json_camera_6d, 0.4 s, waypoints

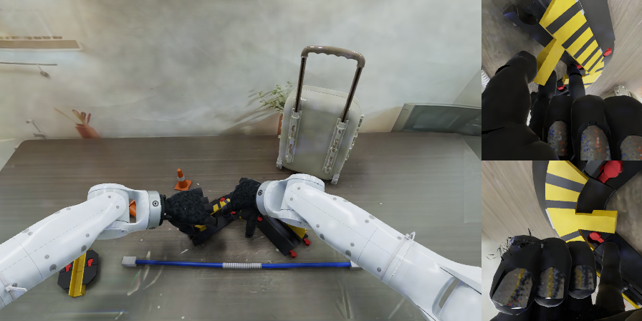R 12 163 761, -8 84 54, 63 46 -62, 65, tips -20 -120 205, -13 -198 200, 3 -134 103, 12 -132 88, 23 -131 82. L -96 174 707, 13 76 63, 77 -48 42, 13, tips -25 151 182, -25 165 177, -32 128 99, -19 132 92, -5 139 85. Camera 700, -2 -67 -74
{"right": {"position": [0.012, 0.163, 0.761], "rotation": [0.769, -0.288, 0.571, 0.634, 0.459, -0.622], "gripper": 0.065, "thumb": [-0.020, -0.120, 0.205], "index": [-0.013, -0.198, 0.200], "middle": [0.003, -0.134, 0.103], "ring": [0.012, -0.132, 0.088], "little": [0.023, -0.131, 0.082]}, "left": {"position": [-0.096, 0.174, 0.707], "rotation": [-0.630, -0.427, 0.649, 0.765, -0.484, 0.424], "gripper": 0.013, "thumb": [-0.025, 0.151, 0.182], "index": [-0.025, 0.165, 0.177], "middle": [-0.032, 0.128, 0.099], "ring": [-0.019, 0.132, 0.092], "little": [-0.005, 0.139, 0.085]}}

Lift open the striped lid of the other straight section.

{"right": {"position": [0.014, 0.165, 0.762], "rotation": [0.771, -0.289, 0.567, 0.632, 0.456, -0.627], "gripper": 0.067, "thumb": [-0.019, -0.120, 0.205], "index": [-0.013, -0.198, 0.200], "middle": [0.003, -0.134, 0.103], "ring": [0.012, -0.132, 0.088], "little": [0.023, -0.131, 0.082]}, "left": {"position": [-0.090, 0.187, 0.708], "rotation": [-0.632, -0.422, 0.650, 0.764, -0.482, 0.429], "gripper": 0.029, "thumb": [-0.032, 0.145, 0.186], "index": [-0.028, 0.171, 0.180], "middle": [-0.032, 0.128, 0.099], "ring": [-0.019, 0.132, 0.092], "little": [-0.005, 0.139, 0.085]}}
